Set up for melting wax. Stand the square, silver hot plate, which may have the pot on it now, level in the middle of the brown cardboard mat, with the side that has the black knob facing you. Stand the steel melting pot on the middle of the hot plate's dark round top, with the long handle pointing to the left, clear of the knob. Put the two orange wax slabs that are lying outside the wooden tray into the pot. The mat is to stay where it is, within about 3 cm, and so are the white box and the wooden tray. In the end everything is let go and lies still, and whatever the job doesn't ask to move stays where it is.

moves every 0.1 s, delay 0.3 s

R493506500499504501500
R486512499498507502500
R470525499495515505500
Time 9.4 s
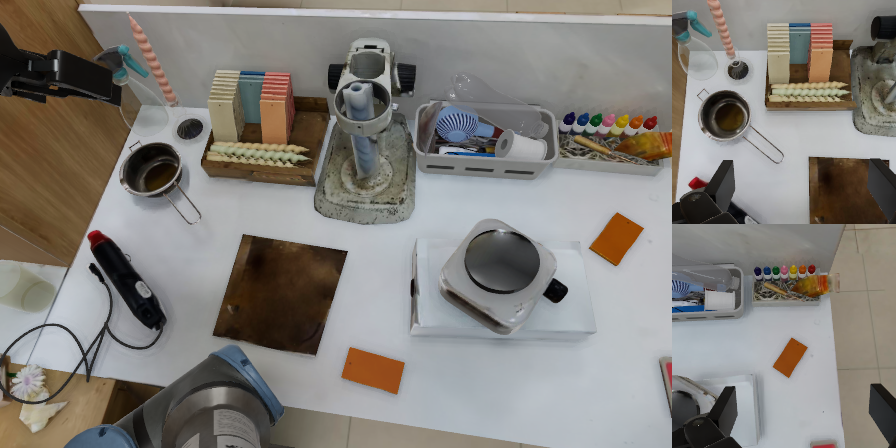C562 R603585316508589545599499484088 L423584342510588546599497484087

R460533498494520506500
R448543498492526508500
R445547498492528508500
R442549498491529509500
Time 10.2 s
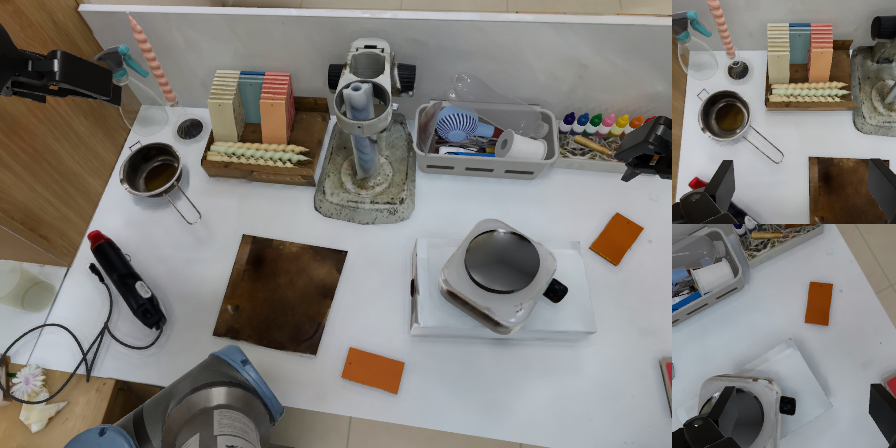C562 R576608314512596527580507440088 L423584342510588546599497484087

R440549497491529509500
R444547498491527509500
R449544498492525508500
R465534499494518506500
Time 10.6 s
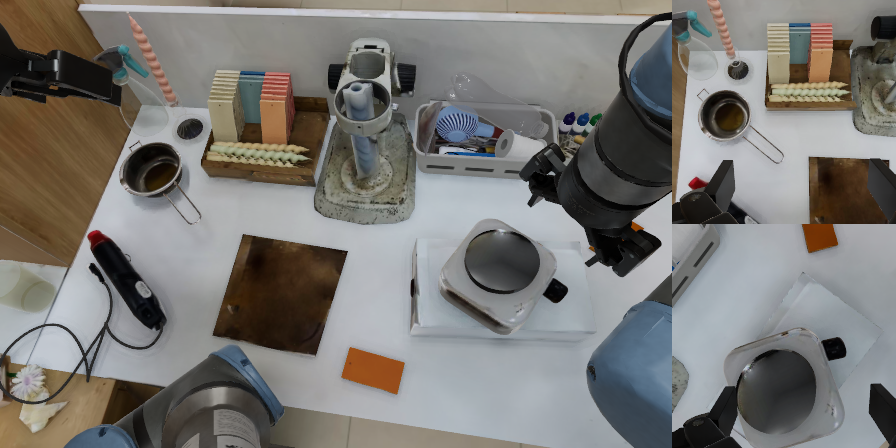C562 R555626313508599511551505414088 L423584342510588546599497484087

R477525499497511503500
R491512500499504501500
R496505500
hold
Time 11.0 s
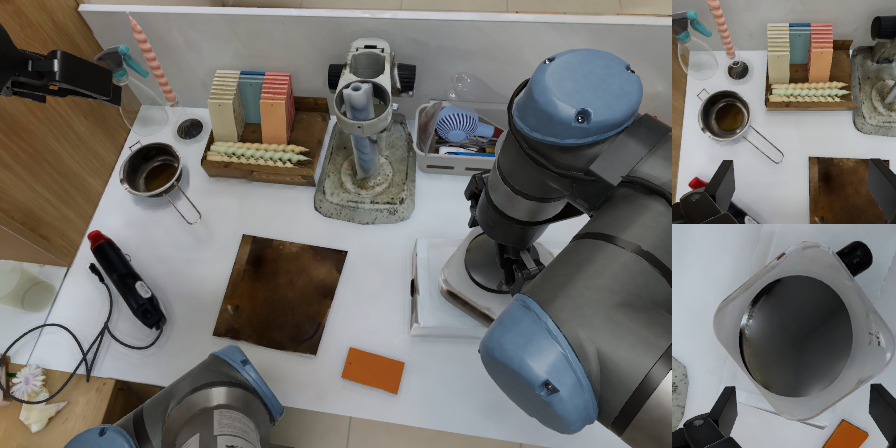C562 R538640312501600501525500403088 L423584342510588546599497484087

hold
R498509502500503500500
R497518503500506501500
R498525503500506500500
R500524502
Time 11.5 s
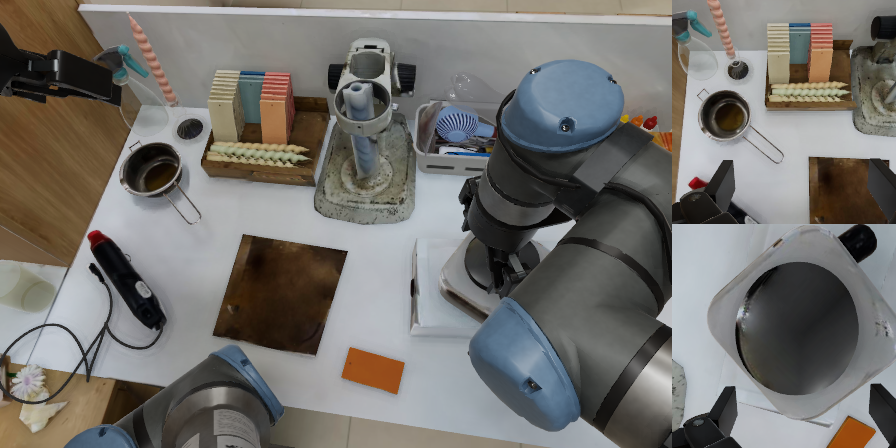C562 R537643312501600500522500403088 L423584342510588546599497484087

R504517501
R507511501
R506504501
R503502501
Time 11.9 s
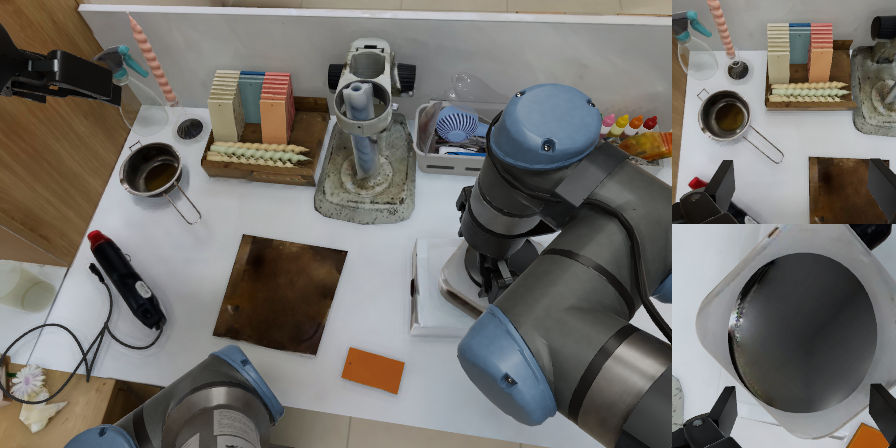C562 R536650313500600500517500401088 L423584342510588546599497484087

R500500500500500500484
R500500500500500500484
R500500500500500500485
R501500500500500500487
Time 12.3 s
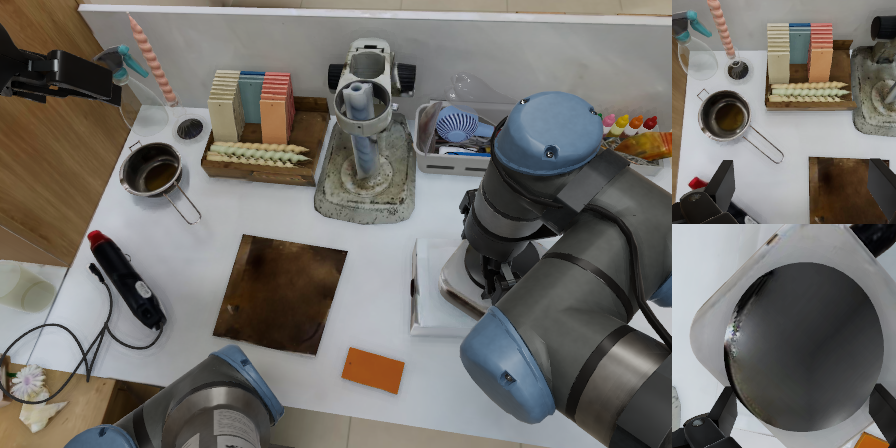C562 R538652313500600500517500401087 L423584342510588546599497484087

R501500500500500500487
R500500500500500500487
R500493500
R500486500
R500480501
R500479501
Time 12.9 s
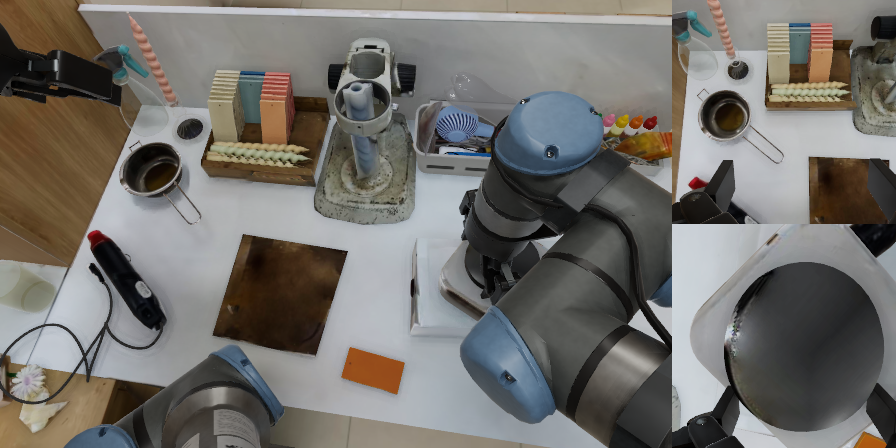C562 R538652313501600500517500401085 L423584342510588546599497484087

R500486501
R500493501
hold
hold
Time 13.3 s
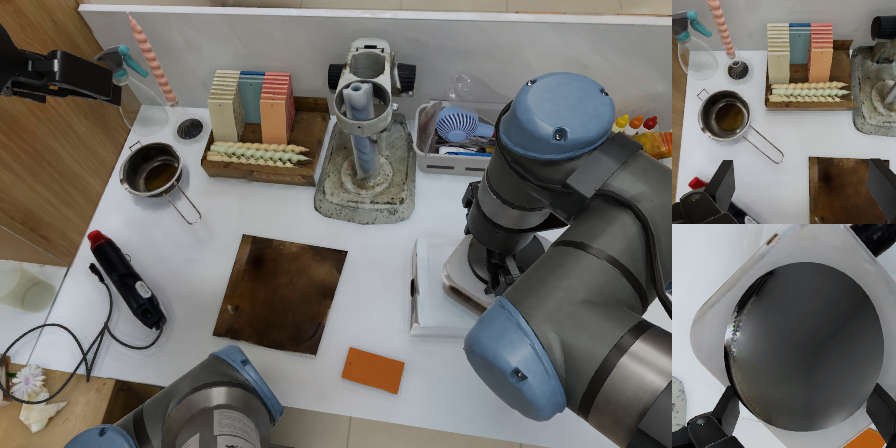C562 R538646313501600500517500401085 L423584342510588546599497484087

R491499502500503501490
R482500503500506501490
R463501505500512500490
R452501507500516500490
R442501508500520500490
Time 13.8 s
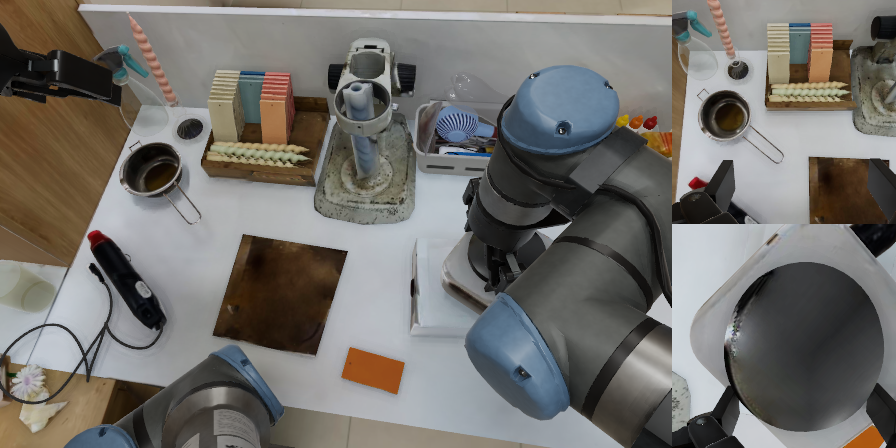C562 R537645313500600500515500401085 L423584342510588546599497484087

R442502508500520500490
R440502508500520500490
R441502509500520500490
R440503509500521500490
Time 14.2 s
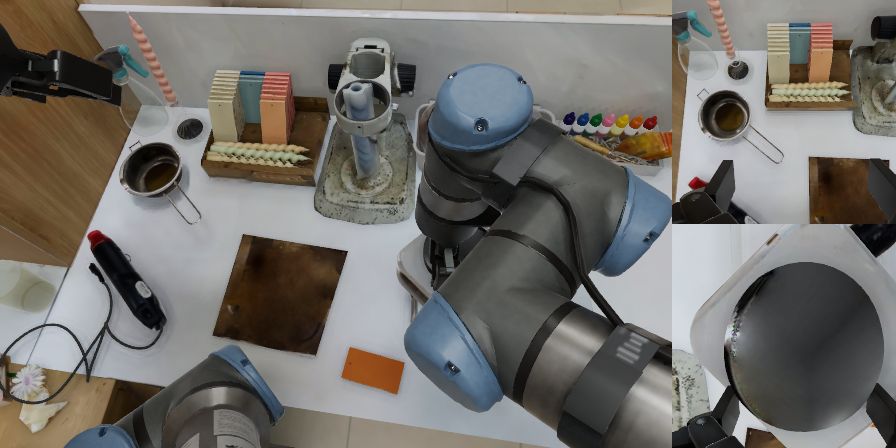C562 R519646316500600500495500400085 L423584342510588546599497484087

R440505508500520500490
R441510508500520500490
R442514508500519500490
R444520508499520500490
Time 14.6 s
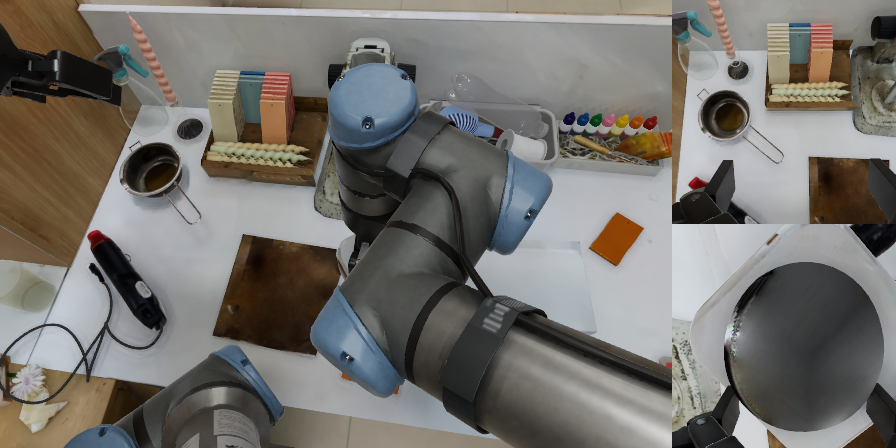C562 R498647319500600500469500405085 L423584342510588546599497484087

R445523507500519500490
R446525507500519500490
R445526507500518500490
R456528506500515500490
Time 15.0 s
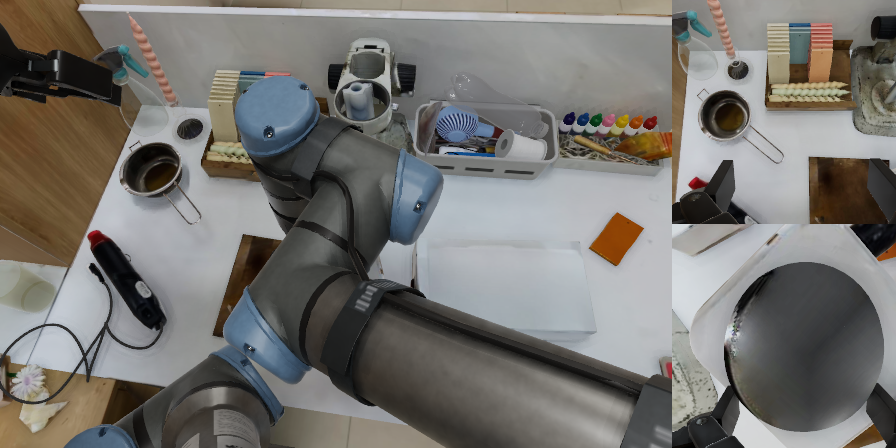C562 R477652321500600500447500415085 L423584342510588546599497484087

R466530504500511500490
R483525501500505500490
R492518500
R499509498499500500514
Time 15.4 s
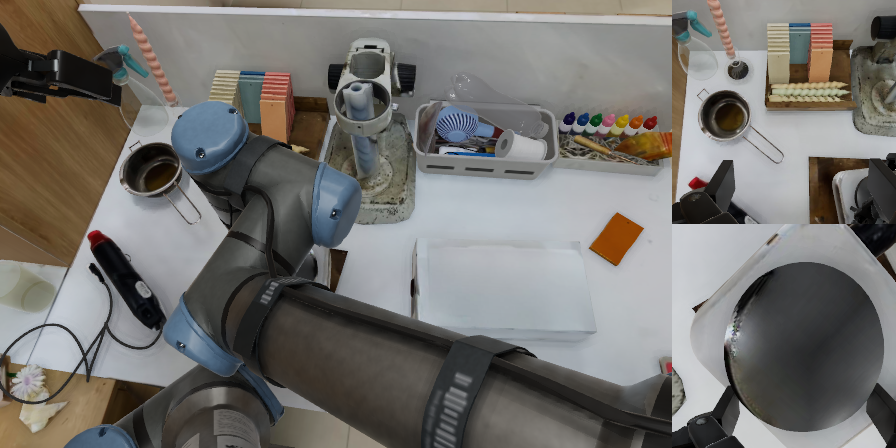C562 R459662324500600500430500429085 L423584342510588546599497484087

R500505498
hold
hold
hold
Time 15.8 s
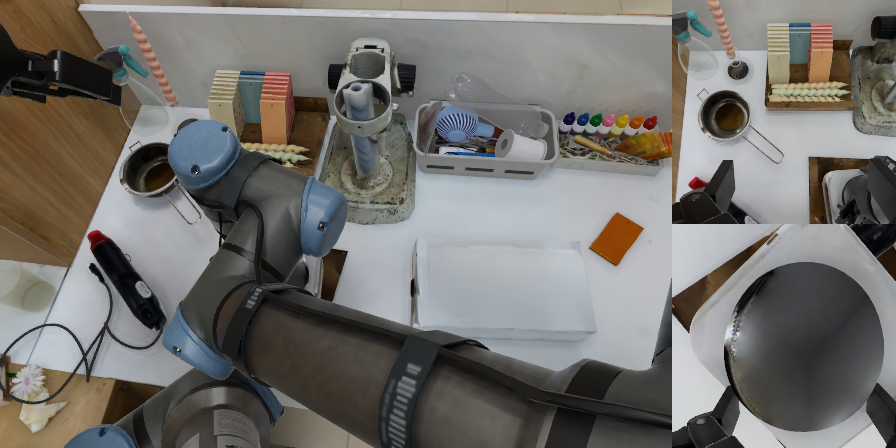C562 R456667324500600500428500431085 L423584342510588546599497484087

hold
R498494502
R496487505
R496474505
R499466503
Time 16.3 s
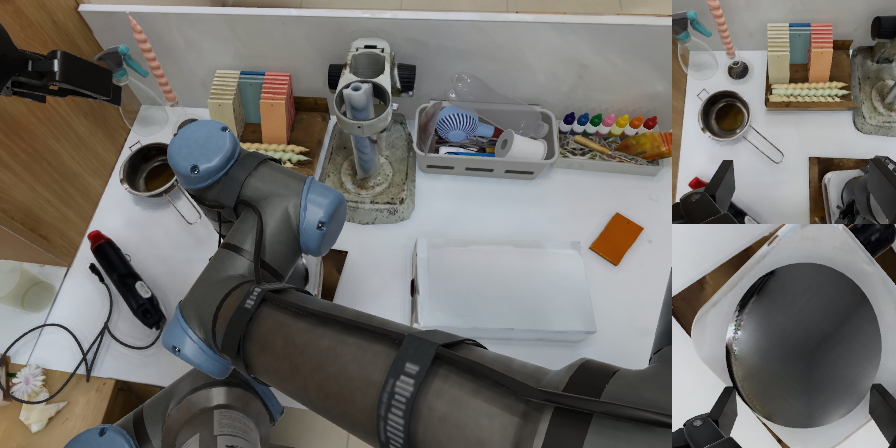C562 R456667324500600500428500431088 L423584342510588546599497484087

R526472502501492500482 L498508502499498500467
R552485503501484500482 L497515504497495499467
R574496503500477500483 L493533509494490499469
R575498503500477501500 L491544512491486498484
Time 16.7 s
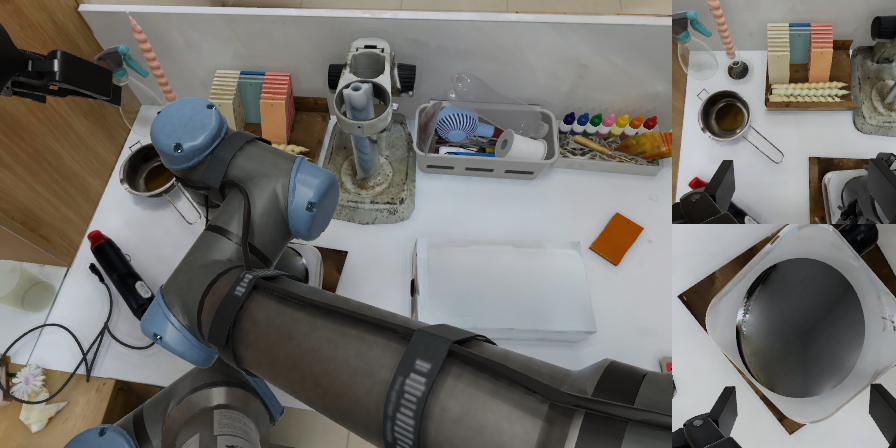C562 R456659325500600499428500430087 L423585342510588546599497484086

R576499503500476501500 L489559516489482498500
R576501503500477500500 L488564517488480498500
R575501504500476500500 L487569518487478498500
R576501503500477500500 L486569518487478498500
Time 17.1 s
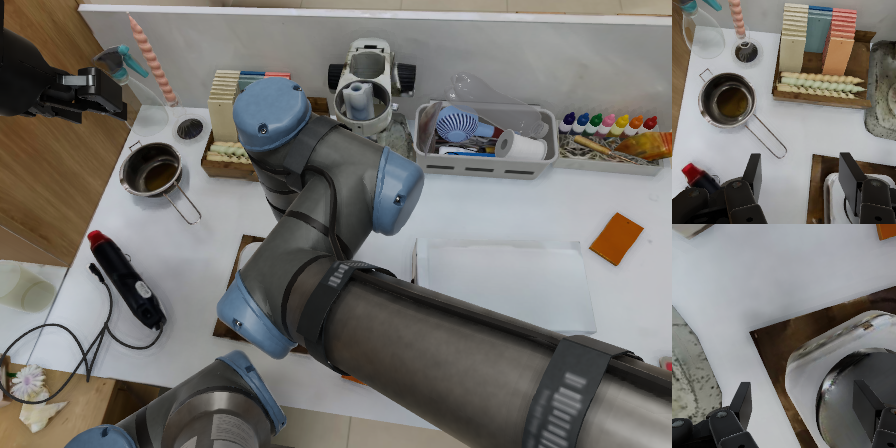C562 R480657326500600500449500414070 L421597345506591540600494498054

R576501504501476501500 L486569519487478498500
R576501503500477500500 L487568518487479498500
R576502503500476500500 L487568518487479498500
R576502503500476500500 L487568518487479498500
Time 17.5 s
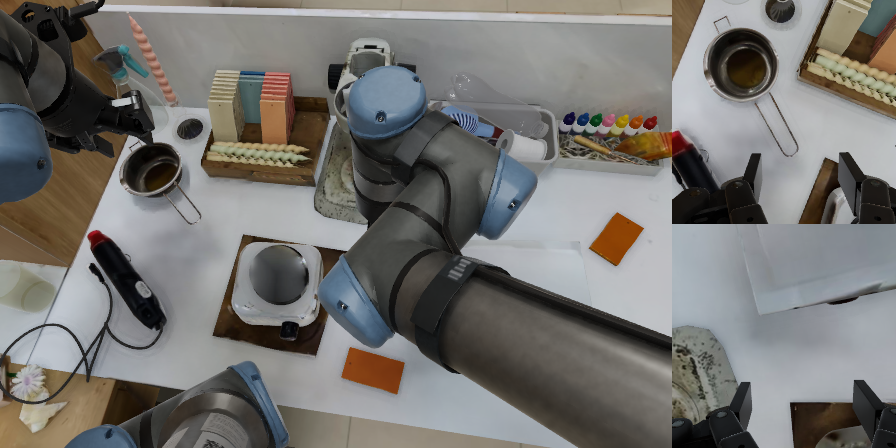C562 R508657328500600499477499403070 L416621352500597526596493526054

R577502503501476500500 L488563517488480498500
R576501503501477500500 L489556515490482498500
R576501503500477500500 L492540511493487499500
R576502503500476500500 L494529508495491499500
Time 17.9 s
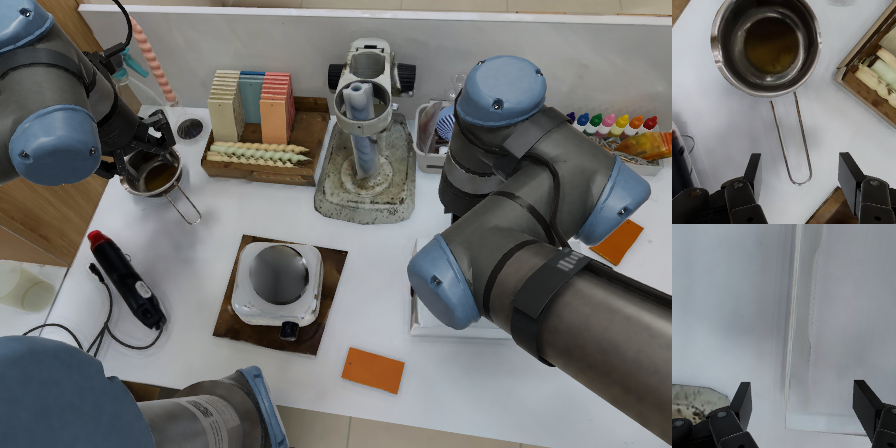C562 R535658330500600499507499400070 L411646358498600509586497551054

R576504503500476500500 L497513504497496500500
R576506503500476500500 L499505502
R575513503500477500500
R573519503500477500500
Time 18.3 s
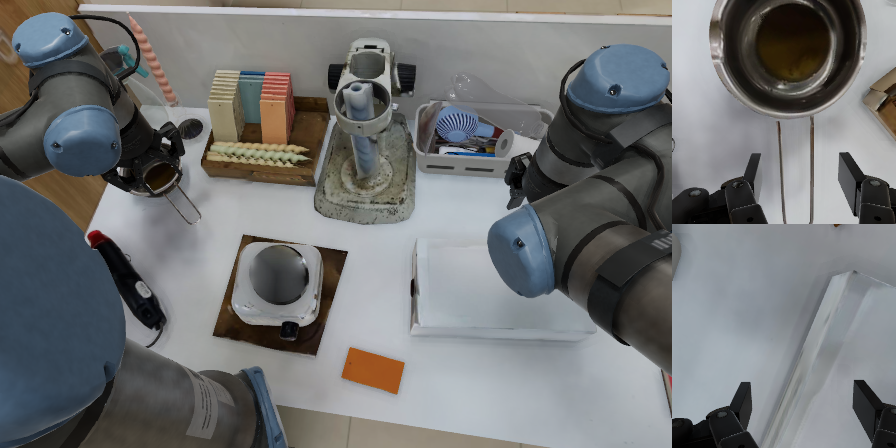C562 R563659332500600500536499407070 L408660362500600500577500564054

R566524503500480500500
R560525502500481500500
R543520502500487500500
R531514501500490500500
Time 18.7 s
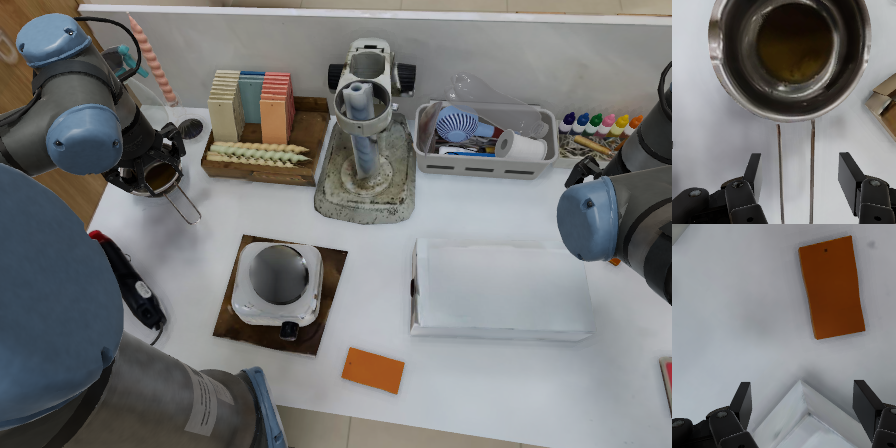C562 R590664334500600500561500421070 L408661362499600499576501565054

R514506501500496500500
R507502501
hold
hold
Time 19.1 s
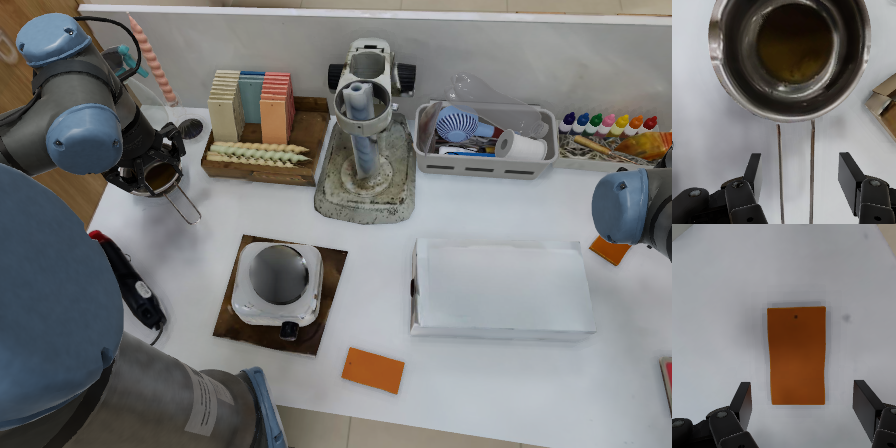C562 R605671334500600499573499432070 L408661362499600499576501565054

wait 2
R500507502 L499507500
R500513503 L499513500
R500524504 L499524499500499499500
R500529503 L499531499
R500526502 L500529499
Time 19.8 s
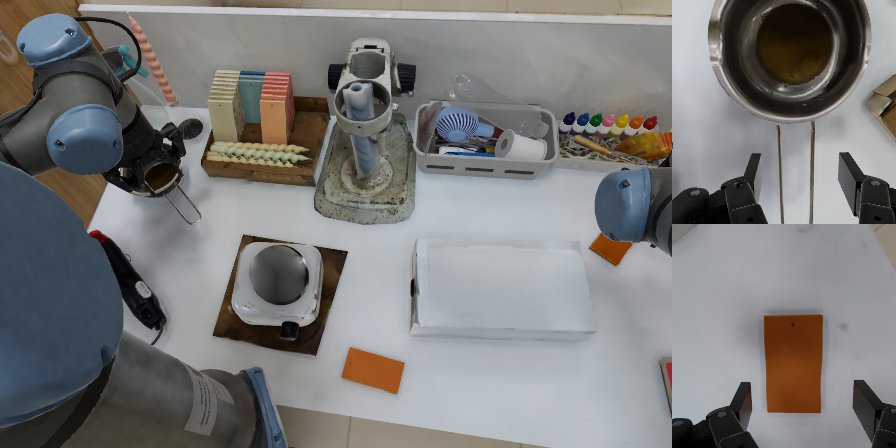C562 R606672335500600500574500433070 L408662362499600499576501565054

R500519500 L500522500
R500509499500501500460 L500510500501500500460
R500504498500501500460 L500505499501500500460
R500500499500501500460 L500501499500500500460
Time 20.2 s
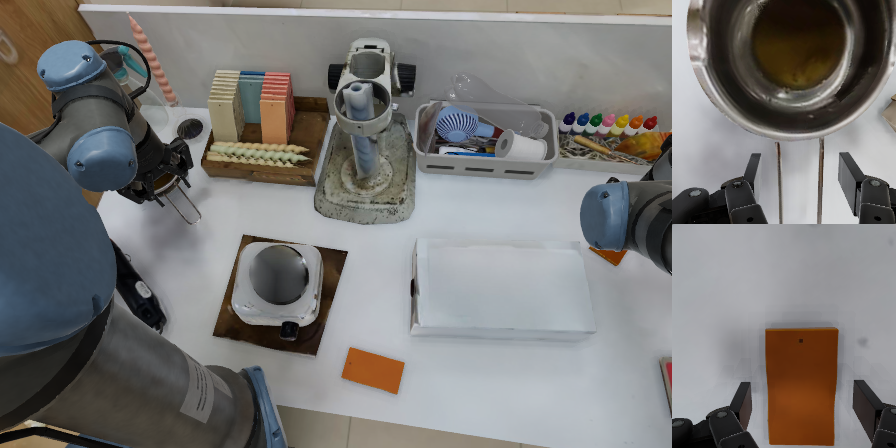C562 R606681337500600500574500433070 L408672362500600499576500565054

R500500499500500500460 L500500500500500500464
R500500499500500500460 L500500500500500500470
R500500499500500500460 L500500500500500500470
R500490499500500500460 L500490500500500500470
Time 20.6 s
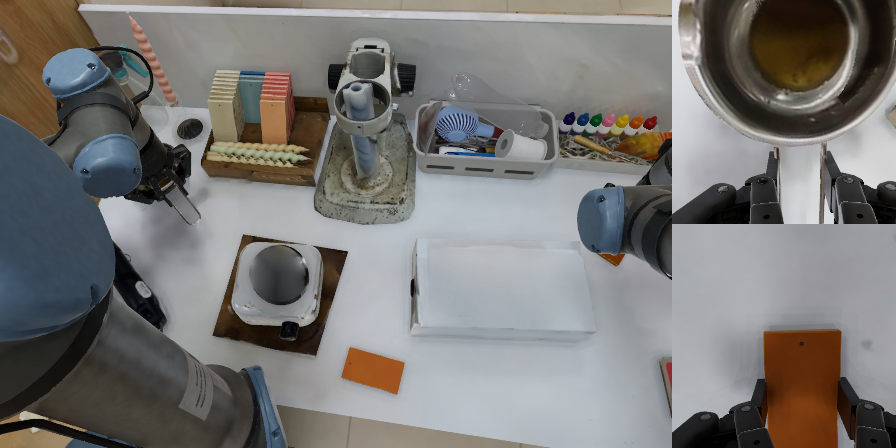C562 R606682336500600500573500432048 L408673362500600500576500565030

R500480499 L500480500
R500472500 L500472500
R500471501 L500472500
R500481501 L500482500
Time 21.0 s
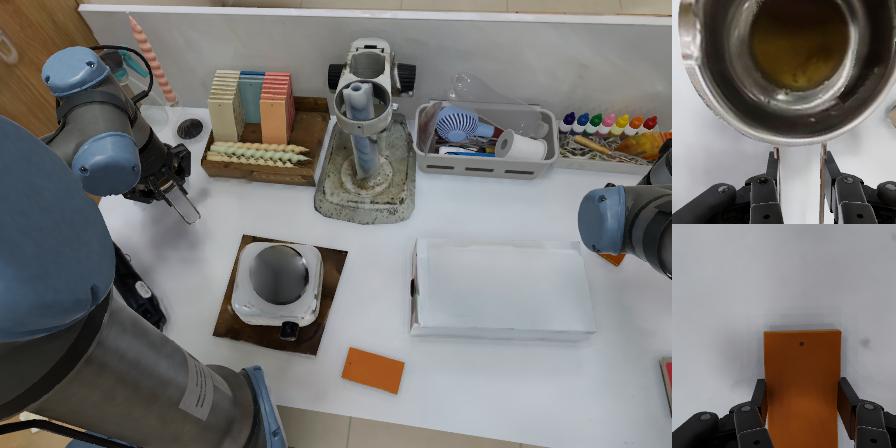C562 R606681336500600500573500432048 L408672362500600500576500565030

R500491501 L500491501
hold
hold
hold
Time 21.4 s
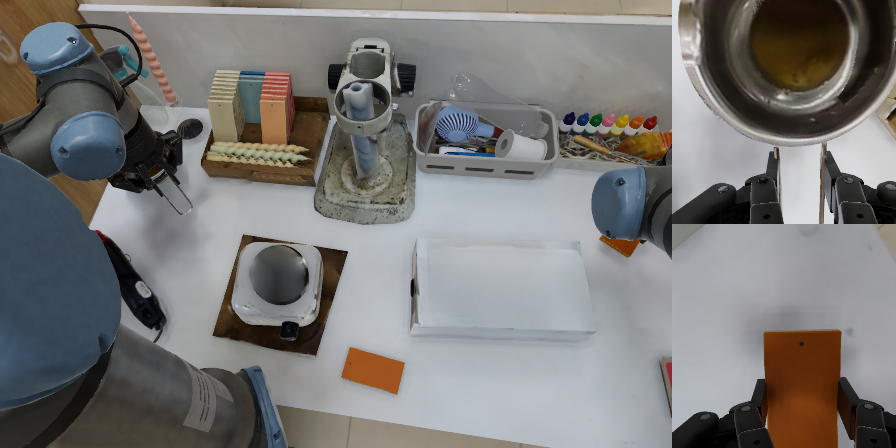C562 R606672336500600500573500432048 L408664362500600500576500565030

hold
L501491498500502500490
L502482497500505500490
L508468489500517500490
L512461484500527500490
L518466476501539500490
L520476474501544500490
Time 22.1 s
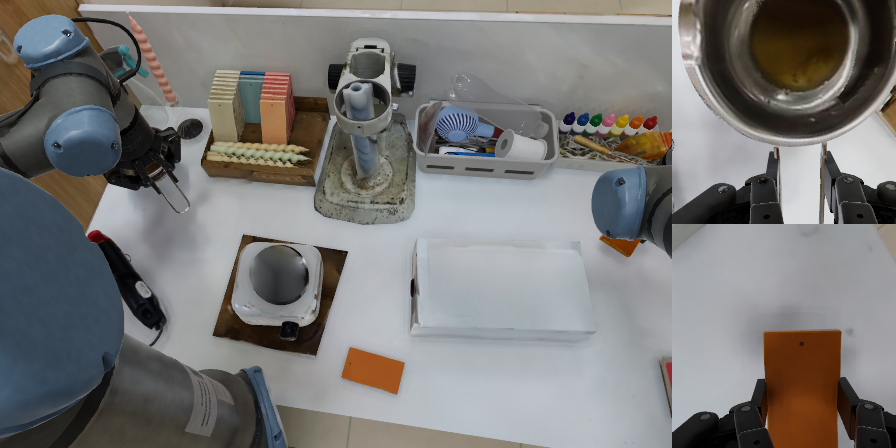C562 R606672336500600500573500432048 L408659361500600500579500562030

L523489470500547500490
L523493471500547500490
L522497470500547500490
L522497470500547500490
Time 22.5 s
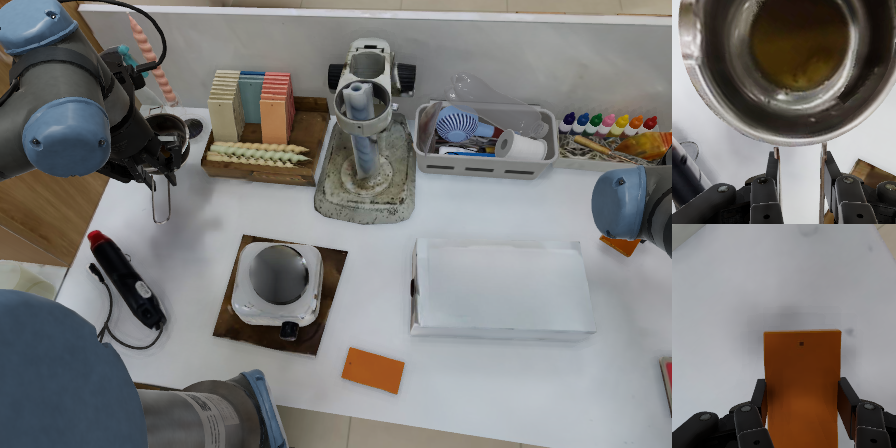C562 R606672336500600500573500432048 L415648353500600500598500519030

R495493499500498500490 L523498470500547500490
R489486499501495500490 L523499471500547500490
R474471497502489499490 L522499471500547500490
R464463496503485499490 L522499471500547500490
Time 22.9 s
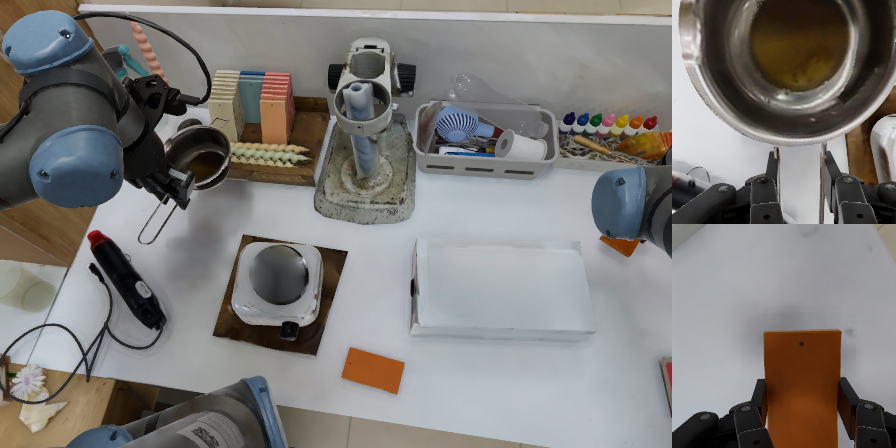C562 R606672336500600500573500432048 L423647343500600500592500460030

R447463493505479499490 L522500470500547500490
R437470493506475500490 L522501470500547500490
R427479492507471500490 L523501470500546500490
R426483493507470501490 L522501471500546500490
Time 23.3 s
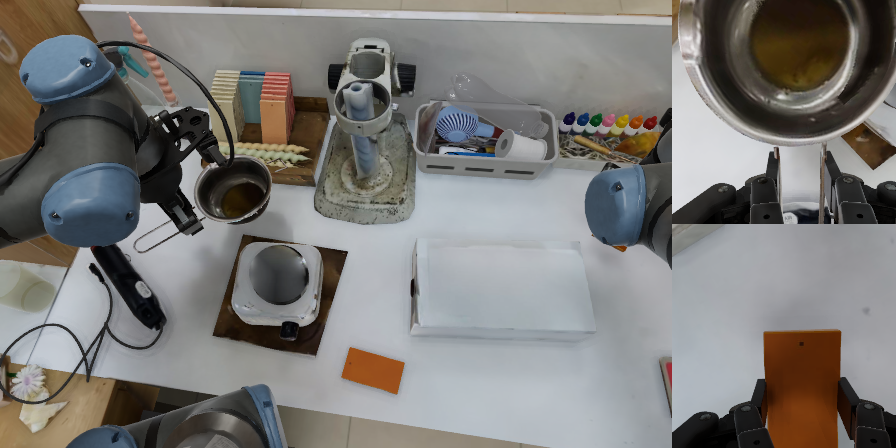C562 R596662335501600503582501443048 L431646332500600501553501415030

R425486492508470501490 L517510479500533500490
R425486492508470502490 L511520486500522500490
R425486491508470501490 L505522495500508500490
R426486491507470501490 L502518497499504500490
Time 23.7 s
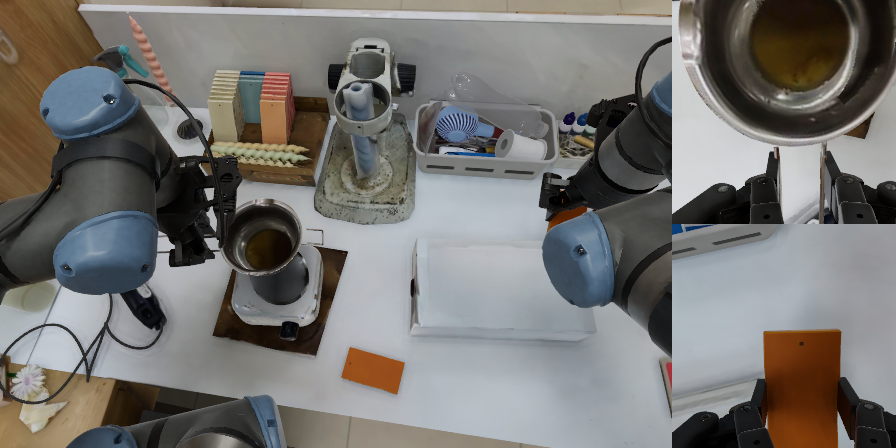C562 R571654332497599511597505475048 L439646322500600501499501400030

R425486491507470501490 L500509500499500500521
R426486492507470502490 L500504499500500500521
R425485492508470502490 L500500500500500500521
R425485492508470502490 L500501500500500500514
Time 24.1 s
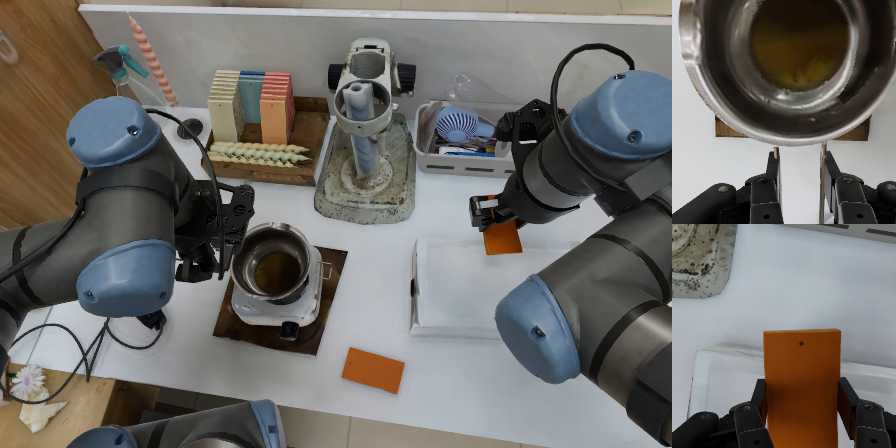C562 R544648329490598519599508513048 L441653320500600500486500401030

R425486491508471501490 L500493500
R425486492508471501490 L500484500
R425486491508470501490 L494468501500500500537
R425486492507470501490 L488460502500500500537
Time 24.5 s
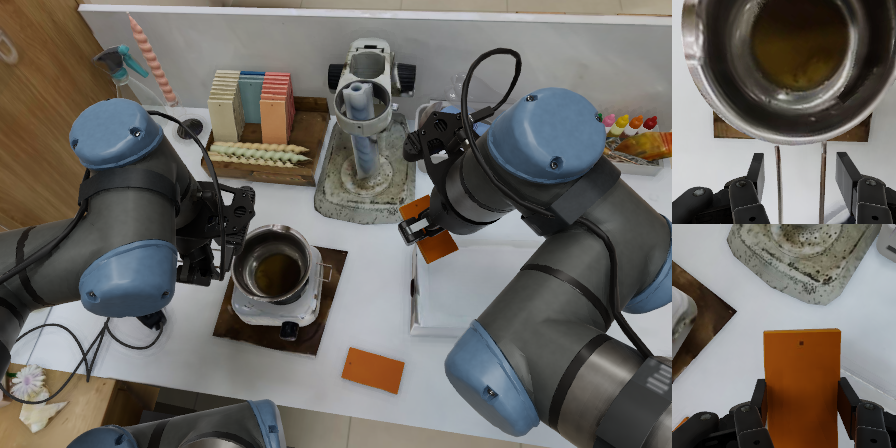C562 R517643326479595522587507550048 L441653320500600500486500401050

R424488491507470502490 L463463506500500500535
R424490491506470503490 L444473509500500500522
R429495491505471504490 L435482510500500499510
R434497492503473505490 L441484510
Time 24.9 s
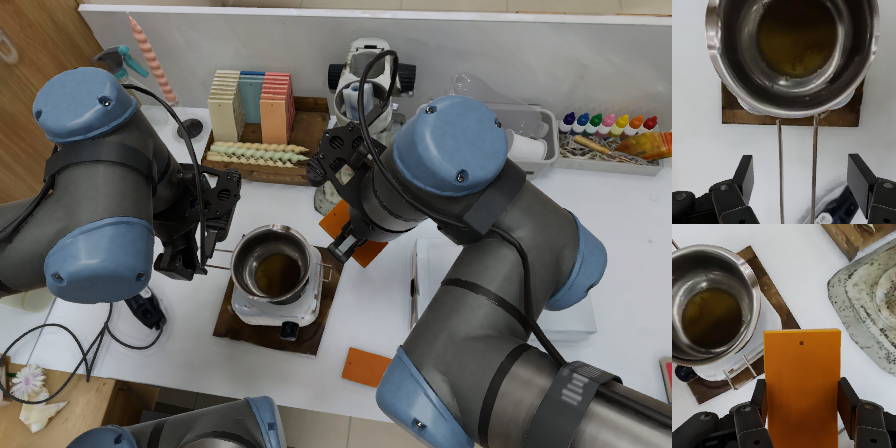C562 R489638322469593522562502578048 L438642320500600500486500401071

R456506494502483504490 L457489507
R475513496501490502490 L469492506
R493513498 L487497502
R497507499 L494499501
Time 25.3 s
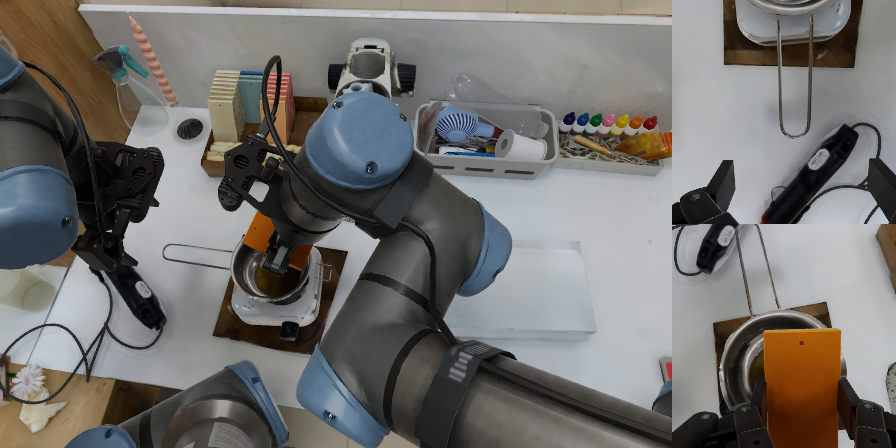C562 R465636319458590514532500595048 L417635323500600500486500401087

R500502499
hold
hold
hold
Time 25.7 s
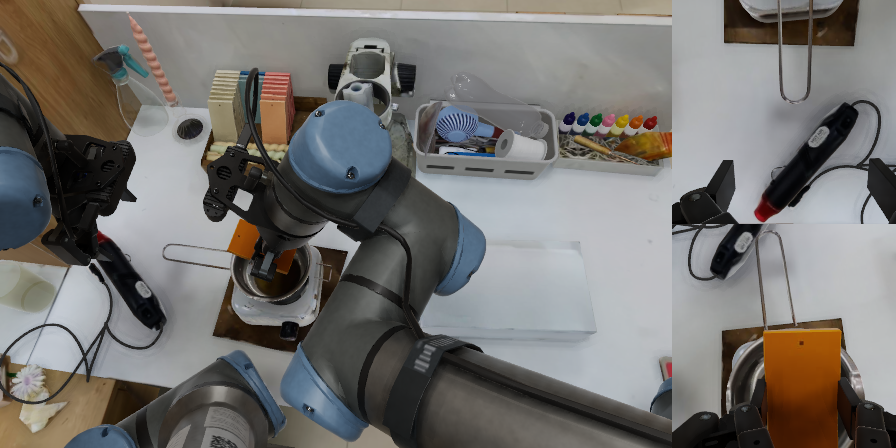C562 R461639318456589512526500596048 L411633324501600500486500401087

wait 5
R499507499
R498514499
R498527499
R498534499
R498531499
R499523500
R500510500500501500514
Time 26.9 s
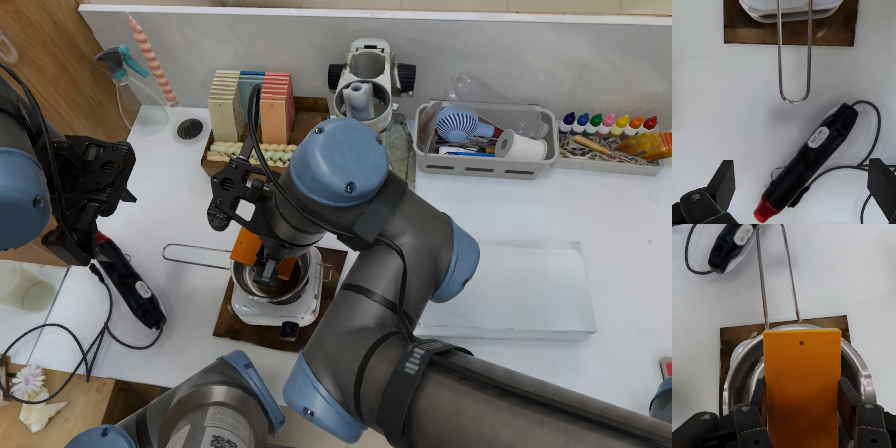C562 R460645318456589512526500597049 L411633324501600500486500401087

R501505500499501500510
R500499500500500500510
R500499501500500500507
R501491501
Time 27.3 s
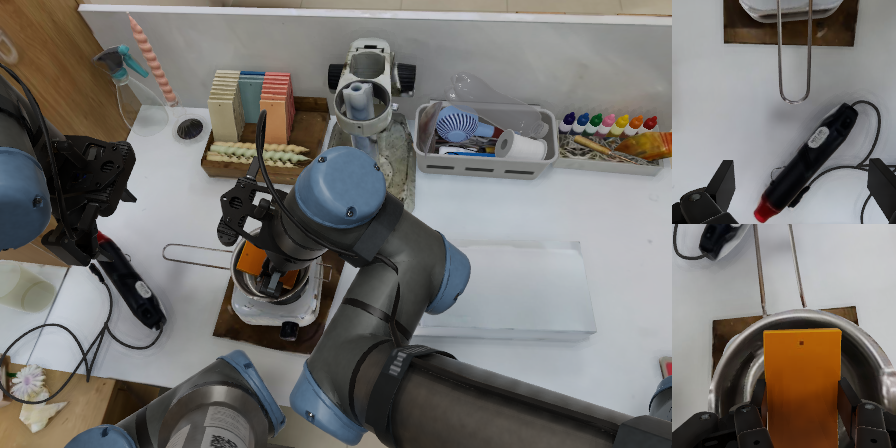C562 R460653317456589512526500596050 L411633324501600500486500401087

R502484500
R507468496500500499512
R512458493499500498511
R528466477498500492511
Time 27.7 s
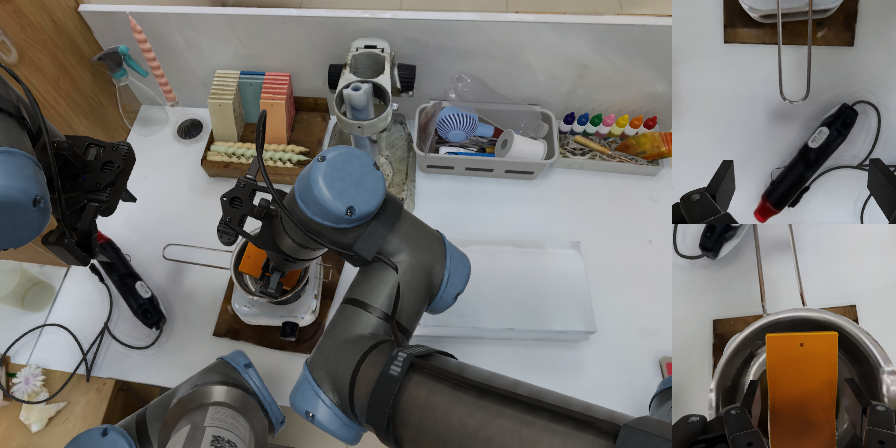C562 R460652317457589512526500596058 L411633324501600500486500401087

R541482464496500487500
R551497453495500483500
R552500453495500483500
R546519457496500485500
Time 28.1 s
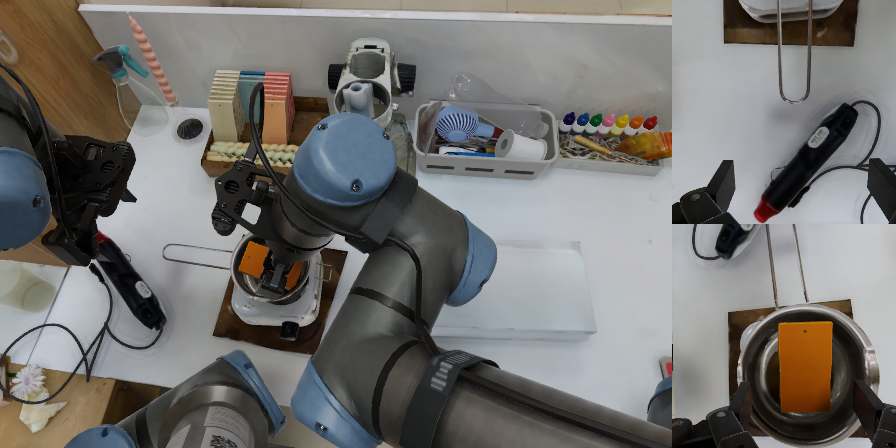C562 R467641312462592510526500596070 L411633324501600500486500401087

R541535463496500487500
R534551469497500489500
R531553472497500489500
R526551476498500491500
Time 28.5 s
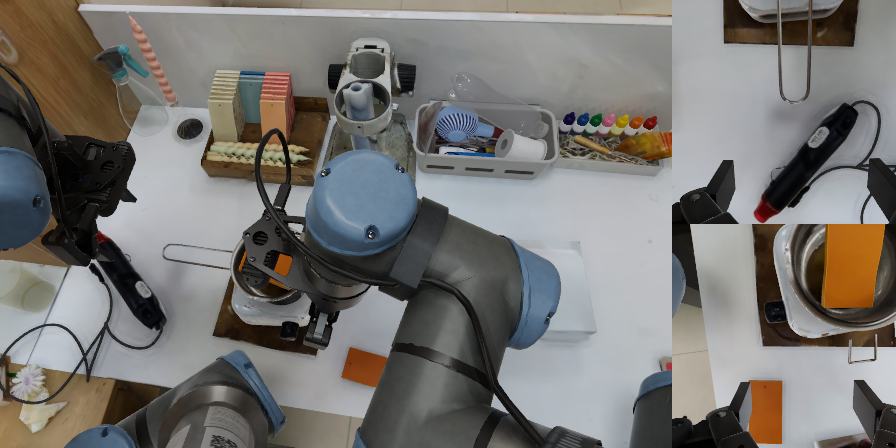C562 R485644296482598505526500597070 L411633324501600500486500401087

R523546479497501492500
R517533485498501494500
R512524489499500496500
R505511495
